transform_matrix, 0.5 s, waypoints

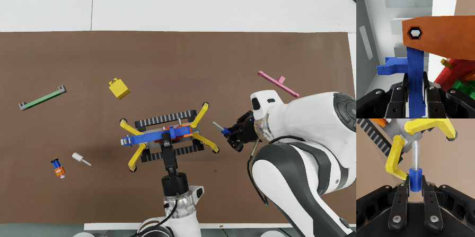R 482 -175 138, -7 30 -95, 83 -51 -22, 22. L 470 35 202, 98 19 1, 0 1 -100, 21. Camera 462 0 748, 11 0 -99, 0 -100 0
right matrix: 0.549 0.833 -0.067 0.482 0.806 -0.507 0.305 -0.175 0.220 -0.221 -0.950 0.138; gripper: 0.022
left matrix: 0.194 0.002 0.981 0.470 -0.981 0.014 0.194 0.035 -0.014 -1.000 0.005 0.202; gripper: 0.021

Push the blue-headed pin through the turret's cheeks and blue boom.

right matrix: 0.912 0.395 -0.112 0.381 0.376 -0.695 0.612 -0.086 0.164 -0.600 -0.783 0.193; gripper: 0.000
left matrix: 0.192 0.002 0.981 0.470 -0.981 0.014 0.192 0.034 -0.013 -1.000 0.005 0.202; gripper: 0.000
